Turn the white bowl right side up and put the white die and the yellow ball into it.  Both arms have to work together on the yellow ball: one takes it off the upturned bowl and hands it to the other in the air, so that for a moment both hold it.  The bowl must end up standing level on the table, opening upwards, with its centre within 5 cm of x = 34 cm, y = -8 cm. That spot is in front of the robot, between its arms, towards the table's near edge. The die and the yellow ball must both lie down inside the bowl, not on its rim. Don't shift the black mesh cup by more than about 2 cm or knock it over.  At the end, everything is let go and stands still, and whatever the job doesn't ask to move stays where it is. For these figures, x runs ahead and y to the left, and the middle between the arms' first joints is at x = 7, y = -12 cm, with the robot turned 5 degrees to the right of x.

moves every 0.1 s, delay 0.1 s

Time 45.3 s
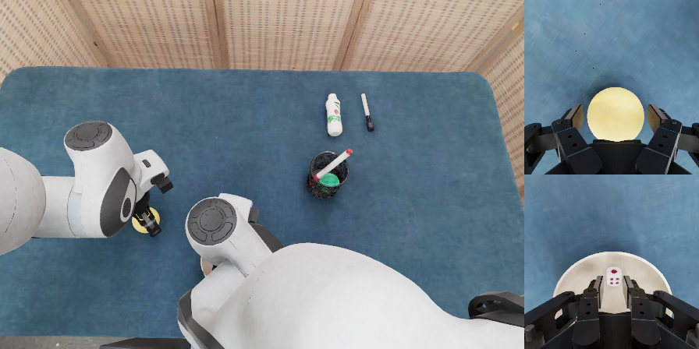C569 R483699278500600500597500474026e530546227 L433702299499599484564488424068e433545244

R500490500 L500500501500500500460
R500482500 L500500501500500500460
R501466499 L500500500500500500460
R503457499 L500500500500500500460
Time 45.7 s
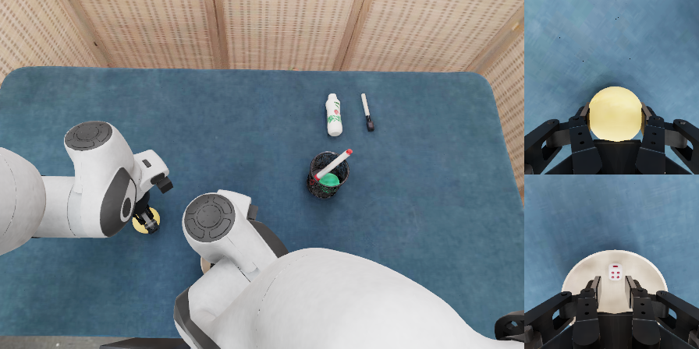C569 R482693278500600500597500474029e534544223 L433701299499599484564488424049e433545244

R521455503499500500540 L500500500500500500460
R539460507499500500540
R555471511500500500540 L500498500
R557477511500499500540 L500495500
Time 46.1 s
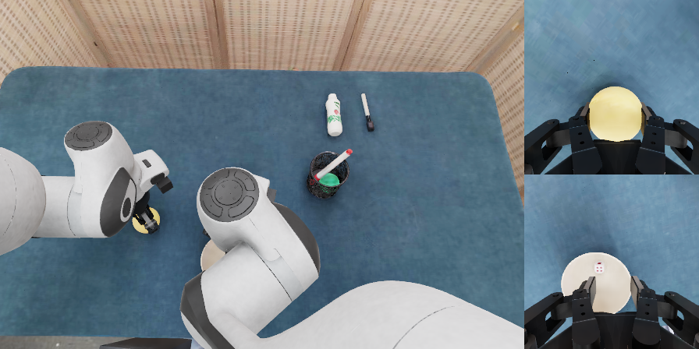C569 R493676281500600500596500474045e548539210 L433701299499599484564488424049e433544243

R557483511500499500536 L500488500
R558483513500500500527 L500482499
R557483512500500500518 L505475497500500501490
R554483511499499500509 L510473495499500502490
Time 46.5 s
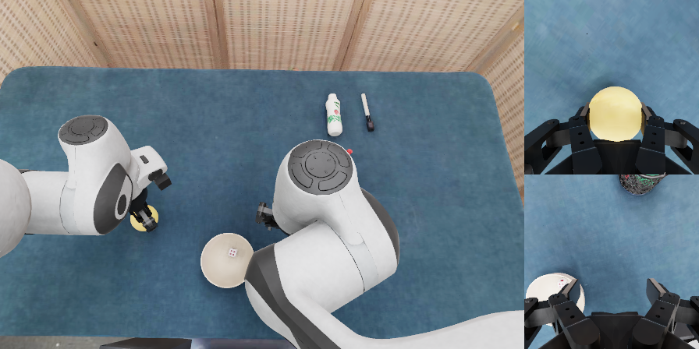C569 R518668286500600500596500474080e560539199 L433696299499599484564488424049e432542238

R544486509 L518474491499500503490
R536488508 L522477490499500503490
R521492504 L526482487499501503490
R514494503 L527484487
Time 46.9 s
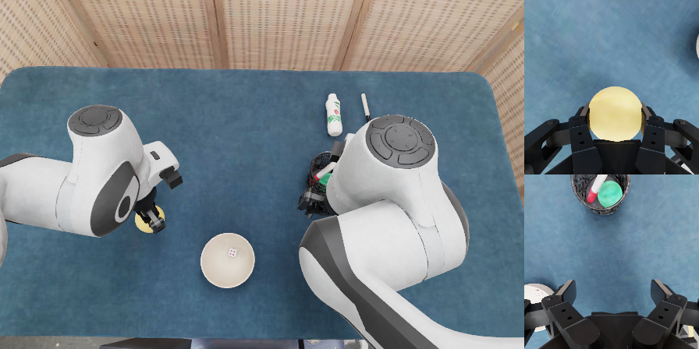C569 R535662290500600500597500474085e565540192 L441685295495598483564490424049e430539225

R505497501 L528487487500500503490
L529488486
L530491486499500503490
L531492486
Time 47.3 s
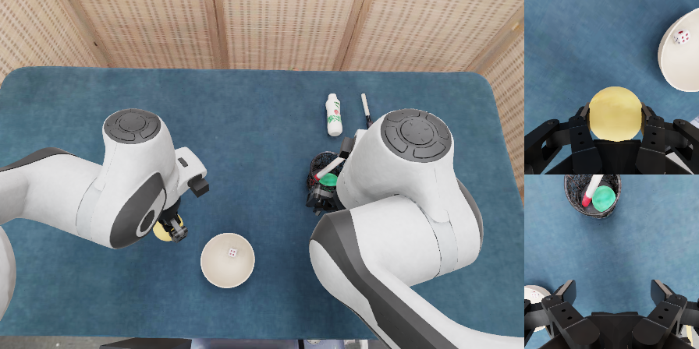C569 R538661290500600500597500474085e566540191 L453680290491598482564492424049e430538218

L532494487499500502490
L532494487499500502490
L531497486499500503490
L531498487499500502490
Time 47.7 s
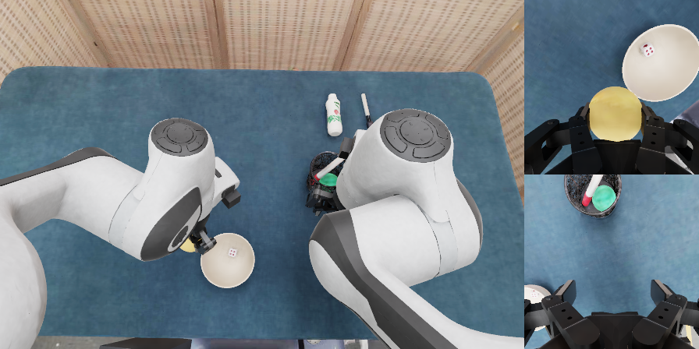C569 R538661290500600500597500474085e566540191 L466677284487597481564494423049e432538215

L529502488499500502490
L526504490
L521506492499499502490
L518507493
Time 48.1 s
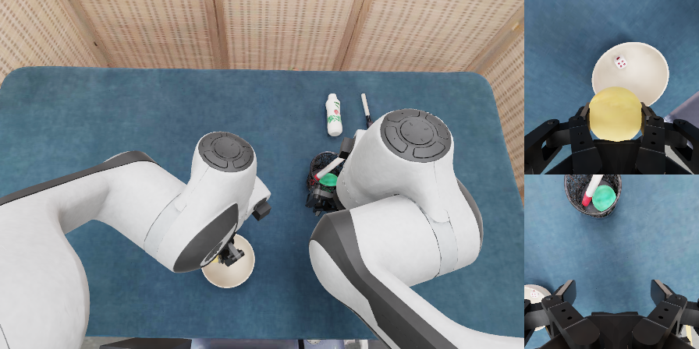C569 R538661290500600500597500474085e566540191 L477678278484597481564495423049e435539217

L513508496
L509509498499500501490
L505508499
L504506501
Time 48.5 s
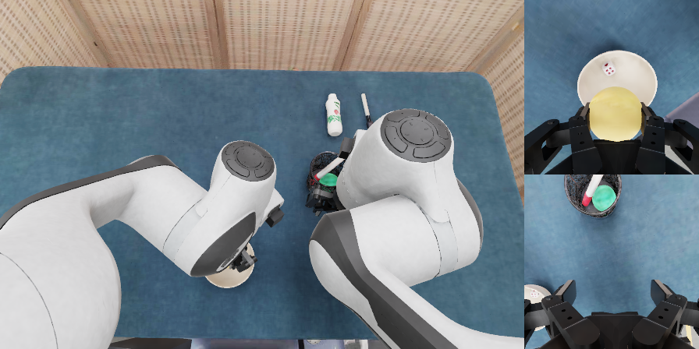C569 R538661290500600500597500474085e566540191 L482681276483596479565495424049e438539220

L502502501
hold
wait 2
L500507499
L500513498501500499490
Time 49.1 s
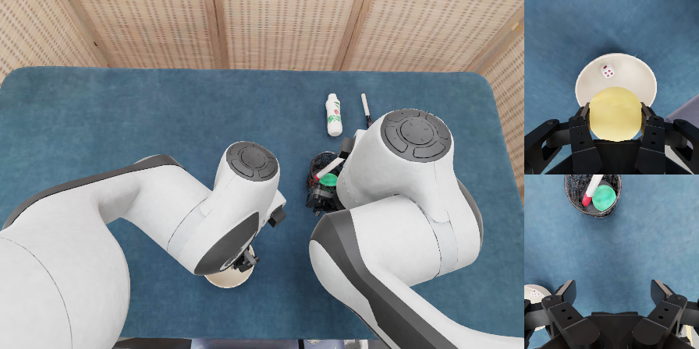C569 R538661290500600500597500474085e566540191 L482682276482596479565495424049e439539222

L499523496
L498527496
L498525496
L498521498
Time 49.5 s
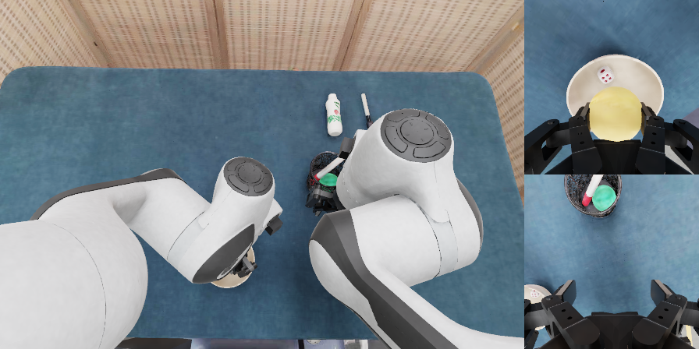C569 R538661290500600500597500474085e566540191 L481690274483596480564495424049e442541227

L498513498
L498510499
L499504500501500500516
L500501501501500500516
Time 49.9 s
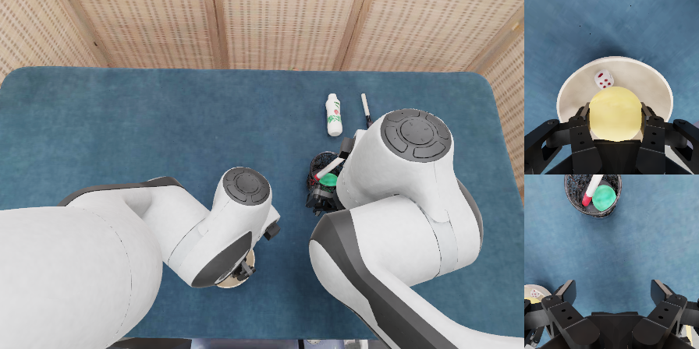C569 R538661290500600500597500474085e566540191 L481696273483597480564495424049e444542232

L500498501500500500516
L501497501500500500510
L501497501
L501497501
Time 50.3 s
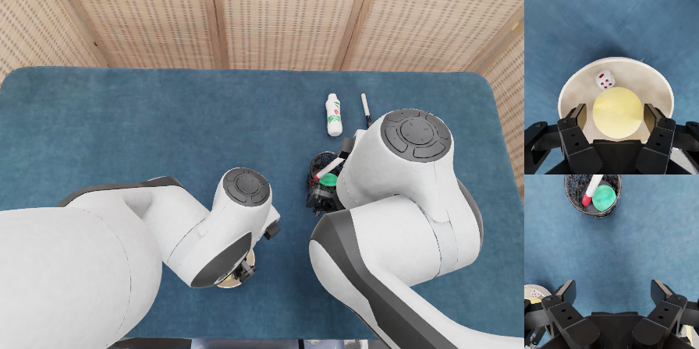C569 R538661290500600500597500474085e566540191 L481695274483597481564496424065e444542231

L502490501
L503483503
L503467507500500500521
L502457509499500500521
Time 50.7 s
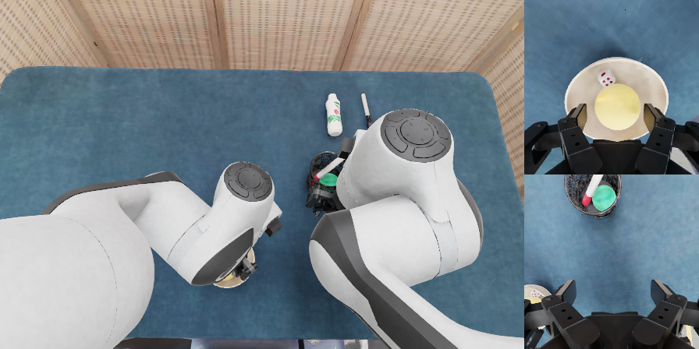C569 R538661290500600500597500474085e566540191 L481690275483597481565496424066e442541227

L484454515499501500518
L465458519499500499509
L452467521
L453471519
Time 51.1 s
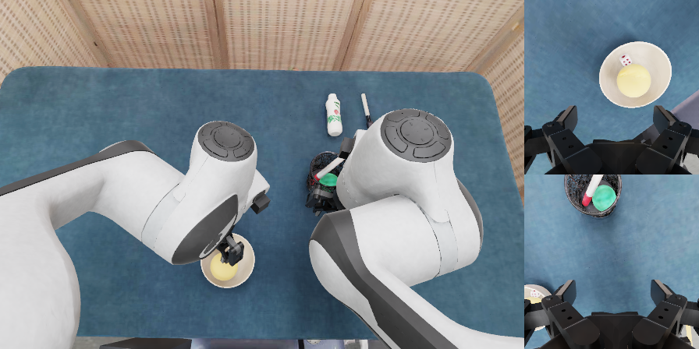C569 R538661290500600500597500474085e566540191 L472672282484597481565496424085e433538214

L464477514
L471481513
L482487508
L489491505
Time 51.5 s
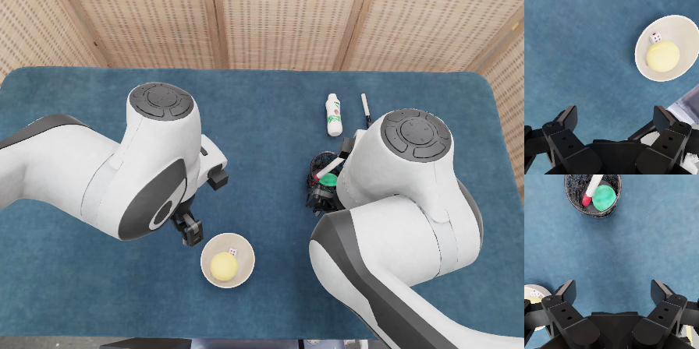C569 R538661290500600500597500474085e566540191 L458663288484597481565496424085e428538207

L496496501
hold
hold
hold
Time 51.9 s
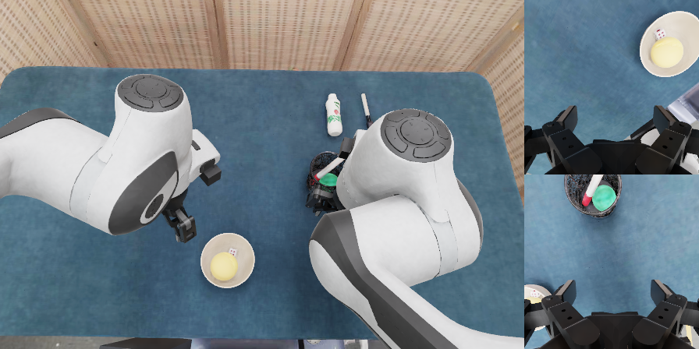C569 R538661290500600500597500474085e566540191 L456661289484597481565496424085e428539206

hold
hold
hold
hold
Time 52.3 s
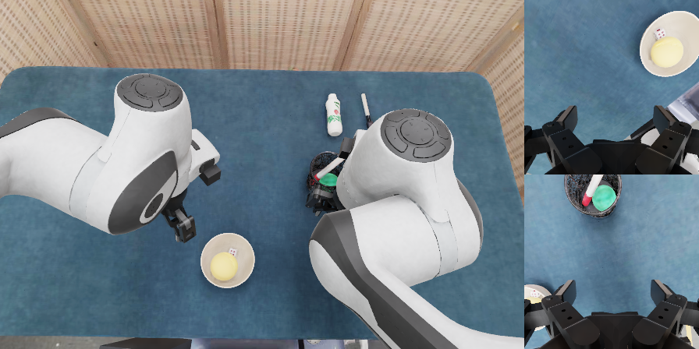C569 R538661290500600500597500474085e566540191 L456661289484597481565496424085e428539206

hold
hold
hold
hold
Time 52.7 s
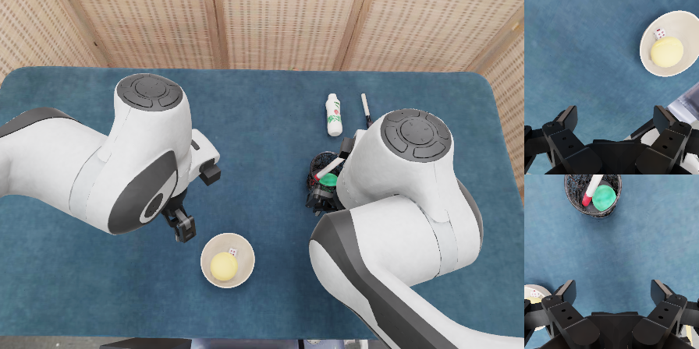C569 R538661290500600500597500474085e566540191 L456661289484597481564496424085e428539206

hold
hold
hold
hold
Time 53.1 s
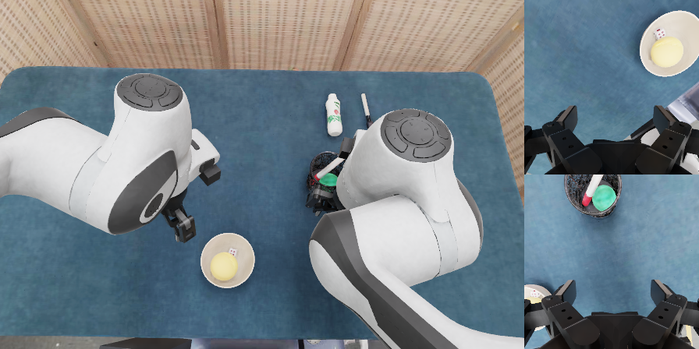C569 R538661290500600500597500474085e566540191 L456661289484597481564496424085e428539206

done
